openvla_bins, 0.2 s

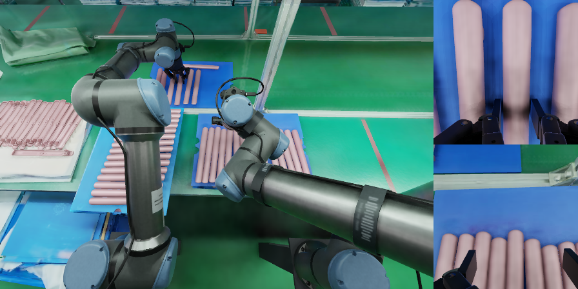R 57 -88 729, 3 -2 100, 100 2 -3, 87. L -208 -360 1002, 2 41 91, 100 2 -3, 33. Camera 733, -1 -46 -89

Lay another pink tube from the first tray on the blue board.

128 128 128 128 128 128 255 128 125 121 128 128 128 96
